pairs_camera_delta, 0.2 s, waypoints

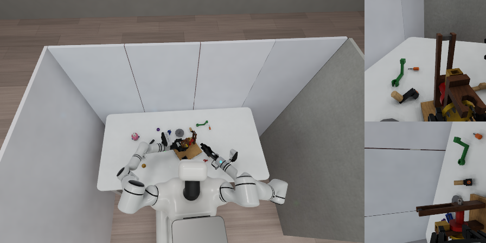R 138 169 1279, -64 -52 57, 16 64 75, 32. L 16 164 1360, 80 -3 60, 36 82 -44, 55. Camera 1356, 1 -48 -88

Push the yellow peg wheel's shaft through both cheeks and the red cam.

R: position x=+0 y=+0 z=+0 grip=+1 | L: position x=+8 y=+11 z=-6 rotation rx=-0.7 ry=+1.6 rz=+2.5 grip=-42
